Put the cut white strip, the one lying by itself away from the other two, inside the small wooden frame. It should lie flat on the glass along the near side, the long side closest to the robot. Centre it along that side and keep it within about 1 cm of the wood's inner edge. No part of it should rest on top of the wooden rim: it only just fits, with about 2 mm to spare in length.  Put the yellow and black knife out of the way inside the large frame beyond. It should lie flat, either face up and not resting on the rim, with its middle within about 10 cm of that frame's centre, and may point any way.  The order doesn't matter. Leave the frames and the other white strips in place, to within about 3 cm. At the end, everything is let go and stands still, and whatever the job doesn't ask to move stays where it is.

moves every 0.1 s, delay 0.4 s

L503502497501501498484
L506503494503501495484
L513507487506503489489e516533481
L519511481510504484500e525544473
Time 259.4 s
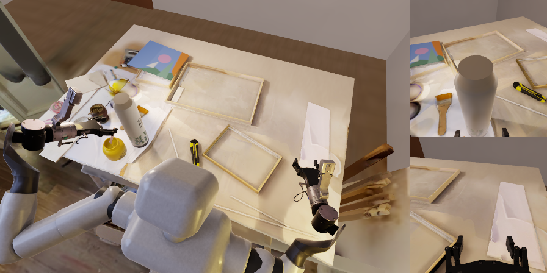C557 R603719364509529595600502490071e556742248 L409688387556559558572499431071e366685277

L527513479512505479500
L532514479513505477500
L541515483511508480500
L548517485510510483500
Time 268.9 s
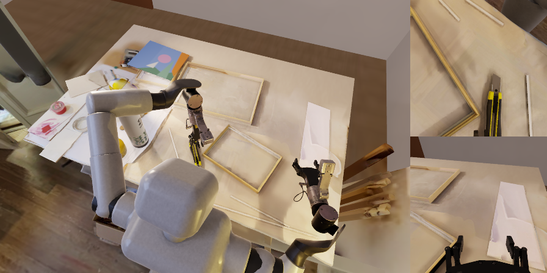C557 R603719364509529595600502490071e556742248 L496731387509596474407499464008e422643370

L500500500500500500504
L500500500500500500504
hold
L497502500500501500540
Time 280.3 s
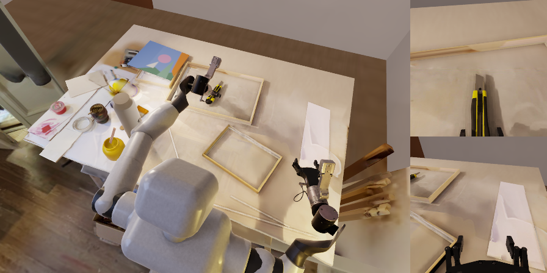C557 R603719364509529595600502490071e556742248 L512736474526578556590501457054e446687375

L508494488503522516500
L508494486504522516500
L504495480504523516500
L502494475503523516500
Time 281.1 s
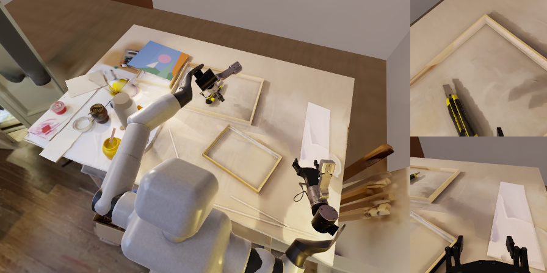C557 R603719364509529595600502490071e556742248 L519729460525585546547530417054e445671376

L477494458492523514500
L477495458493523514500
L474497458495524513500
L471498457497524512500
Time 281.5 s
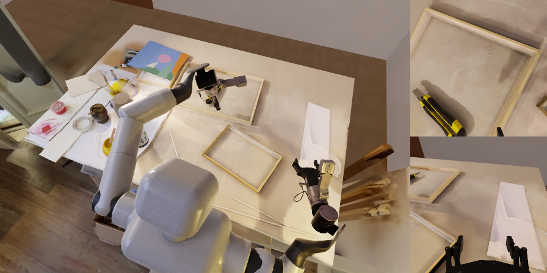C557 R603719364509529595600502490071e556742248 L516728446522593529515526405054e441661376

L467500458498525511500
L466502458498526510500
L463504459498526510500
L462505458499526511500
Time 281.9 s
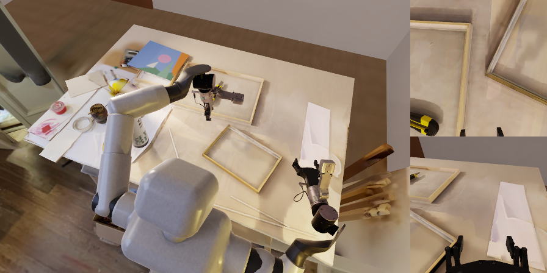C557 R603719364509529595600502490071e556742248 L504728425509599513473515405054e433650373

L461507460498526507500
L461508462496527504500
L462509466495526501500
L464510467494526499500
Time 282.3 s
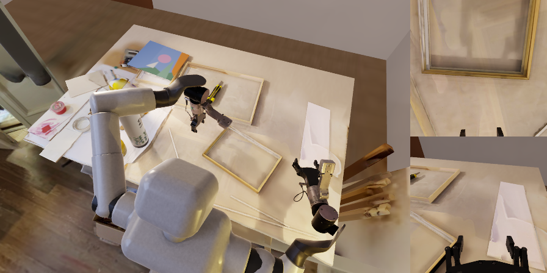C557 R603719364509529595600502490071e556742248 L491729410499600510442507419054e423644370

L469509473495521498500
L473508477496516498500
L483505485497511499500
L489503491498507500500
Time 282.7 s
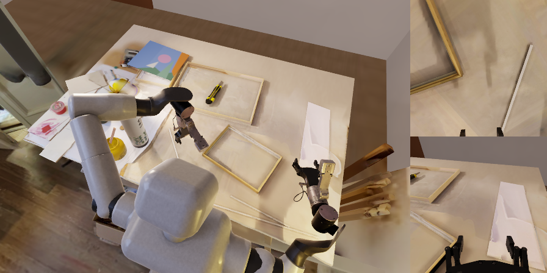C557 R603719364509529595600502490071e556742248 L474734394498600504412500452054e406643365

L495501497500503500500
L498500499
hold
hold
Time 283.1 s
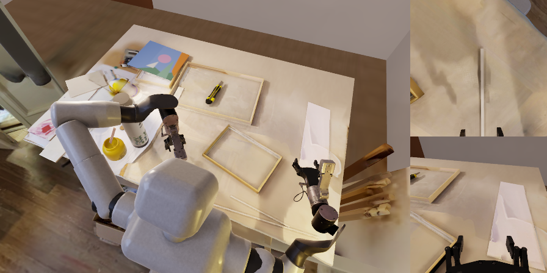C557 R603719364509529595600502490071e556742248 L467737388499600500405499468054e397645361

hold
L500503501500500500494
L500506501500500500494
L500510501500500500487
L500511501500500500487
L500512501499499500487
